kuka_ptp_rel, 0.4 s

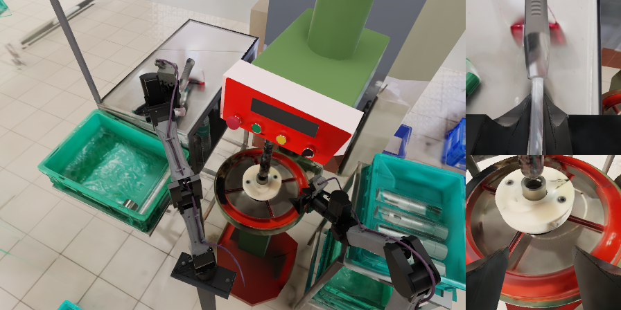R joints 41 105 56 38 -17 -3, 361 69 139, 52 83 -19, 85 -53 0, 69. L joints 43 114 139 -44 36 10, 444 594 412, 96 10 -26, 10 -99 2, 12. Camera -317 110 1129, 60 20 -77, 34 -94 2

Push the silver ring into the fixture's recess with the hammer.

R: GRIP(69.2)
L: PTP_REL {A1 -0.97, A2 4.58, A3 1.70, A4 -1.27, A5 -1.23, A6 2.27}
L: GRIP(0.0)
